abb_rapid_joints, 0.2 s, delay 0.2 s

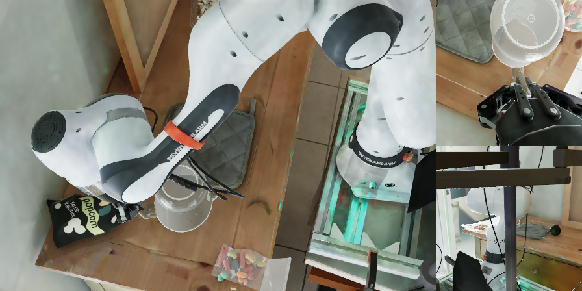R joints 21 23 14 -103 -4 109 9, 466 321 79, -23 -15 -96, -49 87 -1, 16. Camera 172 698 1122, 14 -47 -87, -96 -29 0
MoveAbsJ [21.5,23.1,14.3,-103.5,-4.3,109.1,9.1], vmax, fine, tool0;
g_MoveTo 16.4;

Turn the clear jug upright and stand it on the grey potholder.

MoveAbsJ [28.2,11.3,11.9,-110.4,-17.4,103.4,39.0], vmax, fine, tool0;
g_MoveTo 0.5;
